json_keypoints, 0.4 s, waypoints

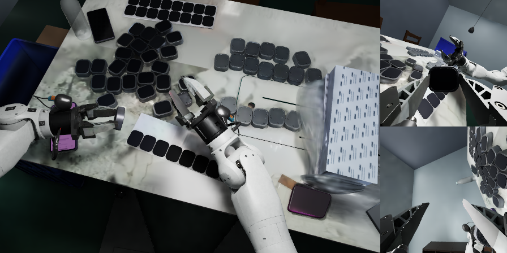R 499 56 202, 64 73 24, -8 38 -92, 82. L 417 213 135, 29 -95 -7, -81 -28 52, 60. Camera 111 -39 835, 41 7 -91, 16 -99 0
{"right": {"points": [421.8, -31.6, 173.8, 503.1, 36.7, 249.6, 494.5, 75.1, 155.3]}, "left": {"points": [382.1, 327.8, 144.2, 384.2, 201.8, 156.1, 449.1, 224.7, 114.4]}}

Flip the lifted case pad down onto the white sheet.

{"right": {"points": [387.0, 51.2, 120.4, 467.7, 143.1, 165.7, 414.5, 173.3, 83.8]}, "left": {"points": [382.2, 327.9, 144.3, 388.9, 203.5, 153.2, 444.6, 223.2, 117.4]}}
